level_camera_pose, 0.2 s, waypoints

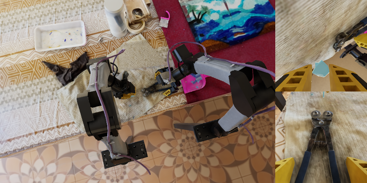R 118 784 182, -67 66 -33, -44 1 90, 80. L -29 764 133, 65 71 -28, 76 -57 32, 23. Camera 802, 0 98 19, 100 0 0
R529696296433566467456501590080 L493691283565571472576443532023

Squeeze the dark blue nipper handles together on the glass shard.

R529696296434568468457501590080 L496691285565570472575443532017
